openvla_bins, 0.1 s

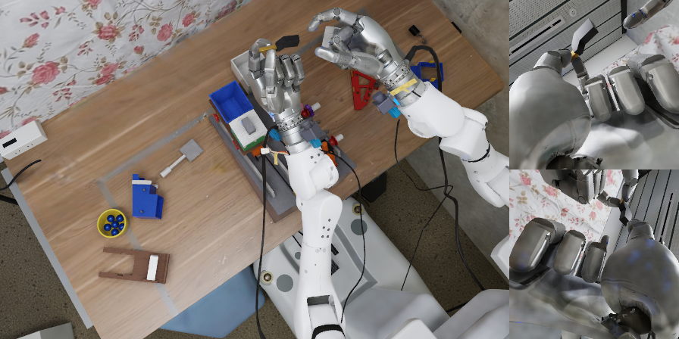R 105 -218 698, -96 19 -23, 25 92 -30, 35, tips -63 -139 237, -59 -183 237, -29 -143 139, -8 -143 134, 11 -149 126. L 22 -200 682, 11 -42 -90, -21 -89 40, 3, tips -57 160 215, -58 173 217, -33 153 124, -12 156 120, 8 161 112. Camera 1205, 0 -24 -97

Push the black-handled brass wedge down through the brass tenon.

128 128 130 127 128 128 99 128 128 128 128 128 128 128 128 128 128 128 128 128 128 128 128 128 129 128 128 128 0 128 128 128 128 128 128 128 128 128 128 128 128 128 128 128
